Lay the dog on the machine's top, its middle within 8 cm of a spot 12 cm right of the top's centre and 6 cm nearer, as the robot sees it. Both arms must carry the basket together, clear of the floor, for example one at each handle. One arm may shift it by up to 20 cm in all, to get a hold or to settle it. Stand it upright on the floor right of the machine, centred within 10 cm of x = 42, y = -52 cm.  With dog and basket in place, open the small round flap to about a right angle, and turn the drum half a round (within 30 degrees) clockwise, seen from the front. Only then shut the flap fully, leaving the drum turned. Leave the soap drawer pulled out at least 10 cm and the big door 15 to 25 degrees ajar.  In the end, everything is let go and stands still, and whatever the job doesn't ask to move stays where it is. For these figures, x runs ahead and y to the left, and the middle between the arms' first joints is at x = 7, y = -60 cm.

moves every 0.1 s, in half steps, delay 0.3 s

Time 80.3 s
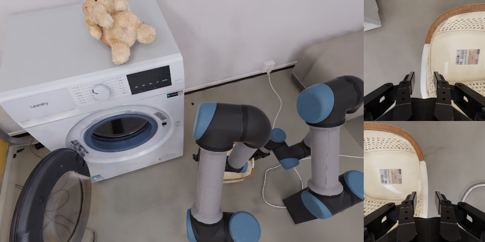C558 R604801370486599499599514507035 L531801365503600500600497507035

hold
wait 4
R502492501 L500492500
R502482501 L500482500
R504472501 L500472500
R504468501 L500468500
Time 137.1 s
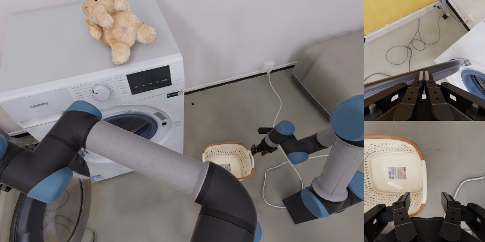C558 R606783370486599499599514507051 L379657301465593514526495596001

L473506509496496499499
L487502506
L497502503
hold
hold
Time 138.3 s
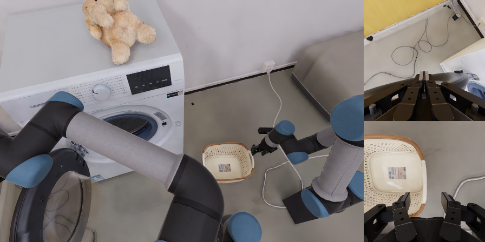C558 R606783370486599499599514507051 L368661304467594507520500598001

L504524500
L504524500
L509520499
L515516499
L524510498
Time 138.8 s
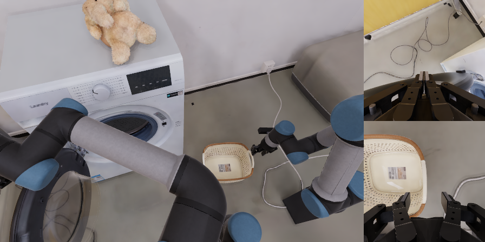C558 R606783370486599499599514507051 L369668304467594507520500598001

L528504500
L532498499
L533498498
L535496498499502502499
L537496499499504502499
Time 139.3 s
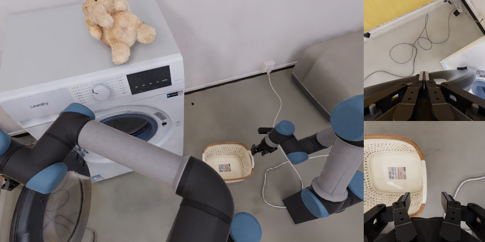C558 R606783370486599499599514507051 L372671303467594507520500598001

L536496501501506503499
L536496501501508503499
L535496503501508503499
L535496503499508502499
L535496505499506502499
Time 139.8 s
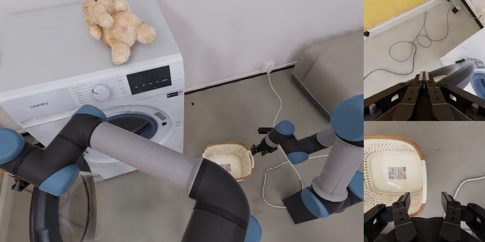C558 R606783370486599499599514507051 L380672303466594508523500597001

L535496505501508503499
L536496507501508503499
L535498509502508501499
L534498511500506500499
L534498511499508502499
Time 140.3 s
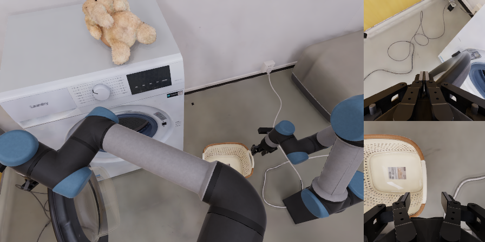C558 R606783370486599499599514507051 L387671304466593510528500596001

L534498511499508502499
L534498513501508503499
L533498515502506501499
L535498515501508503499
L532498516500508500499
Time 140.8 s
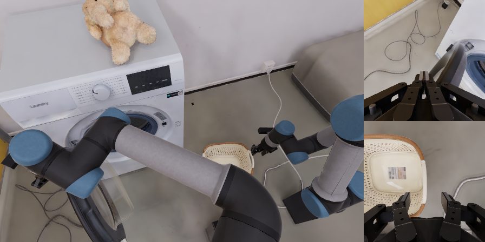C558 R606783370486599499599514507051 L394671306465593512533500594001

L532500516499508502499
L531500520500508500499
L531500520501508503499
L528500521502508501499
L528500521502508501499
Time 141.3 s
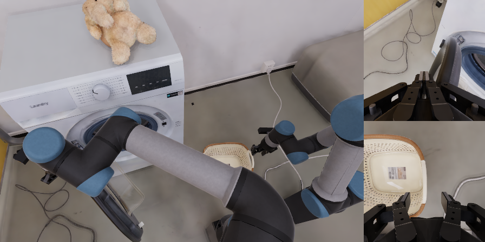C558 R606783370486599499599514507051 L400671309465593514538500592001

L529500524500508500499
L529500524499508502499
L527500525501508503499
L525500524502508501499
L524498526502508501499
